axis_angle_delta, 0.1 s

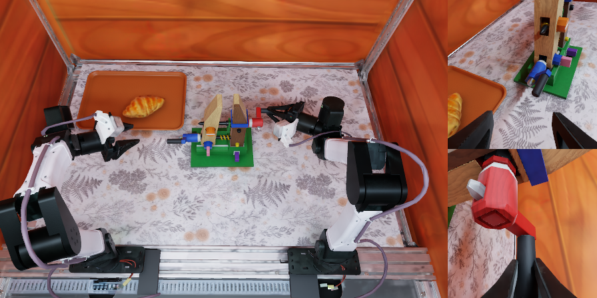R 419 -160 163, 49 86 -17, 35 -1 94, 14. L 311 244 190, 46 -80 -39, -89 -45 -11, 46. Camera -146 5 957, 48 -2 -88, 0 -100 3

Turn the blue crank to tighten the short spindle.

right position: 0.0 0.0 0.0; rotation: -0.43 -0.89 0.14 0.1; gripper: 0.0
left position: 0.8 -1.2 -1.6; rotation: 0.65 -0.03 -0.76 13.0; gripper: 4.4
